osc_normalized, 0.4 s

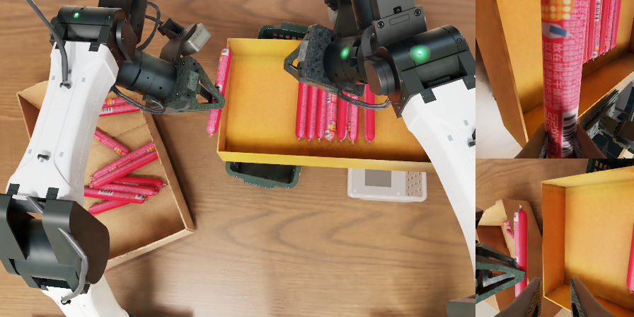R 414 -25 257, 28 60 -75, -4 -77 -63, 21. L 381 98 198, -10 -70 -71, -12 -70 71, 16. Camera 144 -3 875, 21 9 -97, 2 -100 -9

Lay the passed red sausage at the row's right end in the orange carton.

[0.021, 0.101, -0.054, 0.029, 0.019, -0.007, 0.58, 0.001, -0.134, 0.015, -0.064, 0.031, 0.057, 0.78]
